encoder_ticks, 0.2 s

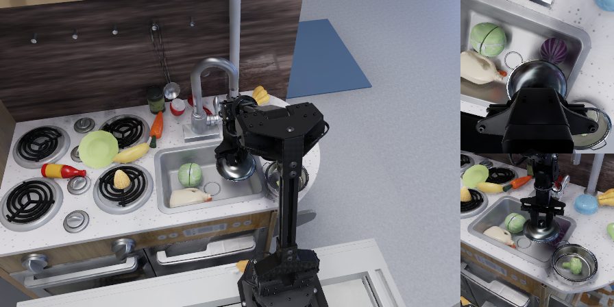R joints 4 16 23 1 51 -16, 312 21 59, 0 -1 -100, 33 -94 1, 18. Camera -181 122 711, 61 -11 -79, -18 -98 0
2088,2227,2308,2055,2633,1870,18

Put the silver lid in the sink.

2124,2260,2348,2055,2558,1880,0
